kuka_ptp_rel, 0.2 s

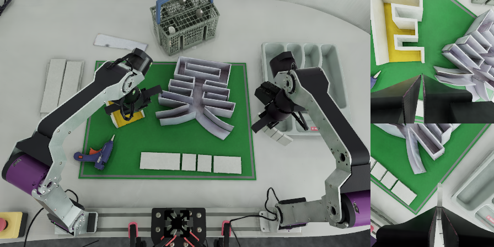R joints 7 90 70 -69 -1 -29, 268 -259 154, 0 1 -100, 59 -81 -1, 7. L joints -27 105 79 -55 -1 -49, 327 126 123, 15 -6 -99, 38 -92 11, 0. Camera 0 -6 861, 35 -2 -94, -1 -100 1

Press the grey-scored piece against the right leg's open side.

R: PTP_REL {A1 5.52, A2 2.23, A3 2.19, A4 0.19, A5 0.33, A6 4.89}
R: GRIP(0.0)
L: PTP_REL {A1 -0.60, A2 5.78, A3 8.30, A4 -2.96, A5 0.29, A6 -3.86}
